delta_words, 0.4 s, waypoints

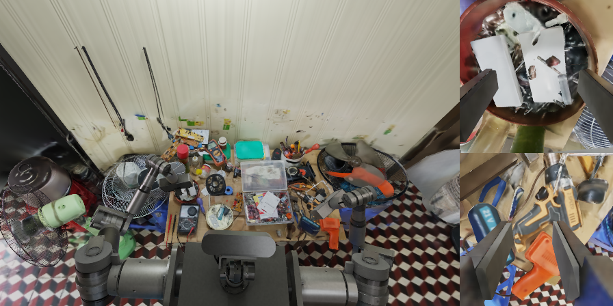R 462 1124 443, 1 96 29, 79 -18 59, 26. L -226 1240 575, 10 99 12, -98 12 -17, 56. Camera 1330, 2 83 55, 100 -3 0

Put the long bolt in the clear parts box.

R right 0 L left 1 up 14 away 1 tipaway 1 cw 7 close 1
